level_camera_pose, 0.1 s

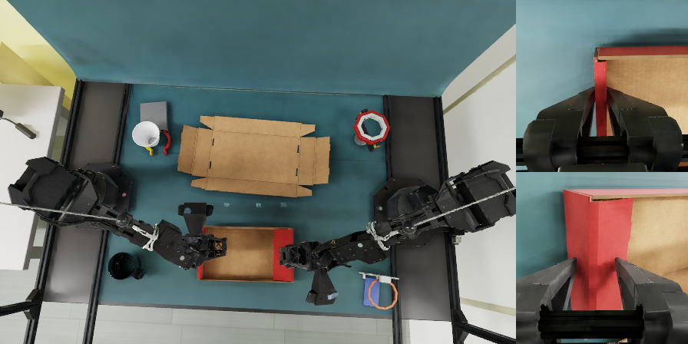R 94 975 -7, -47 88 -8, -88 -48 0, 36. L -158 996 38, 0 98 21, 100 1 -3, 8. Camera 1026, 0 97 24, 100 0 0
R523744248453588492412452500036 L460749260500598521600501497008

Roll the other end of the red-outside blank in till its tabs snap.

R524749250465593491406465503025 L460749260500598521600501497000
